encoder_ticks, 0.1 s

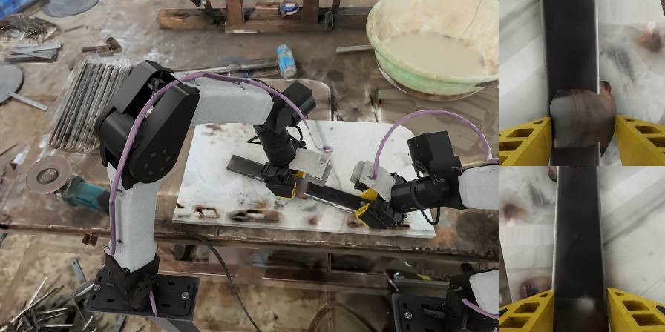R joints 15 78 24 -12 -32 -50, 216 -142 30, 21 61 -77, 95 -31 1, 37. L joints -40 113 76 -46 19 68, 256 5 38, -13 -31 -94, -94 33 2, 48. Camera -163 18 703, 57 11 -82, 10 -99 -7
2218,2933,2322,1916,1682,1484,37,1592,3338,2908,1523,2265,2823,48

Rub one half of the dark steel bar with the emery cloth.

2217,2930,2321,1899,1695,1482,0,1649,3338,2870,1517,2231,2875,4
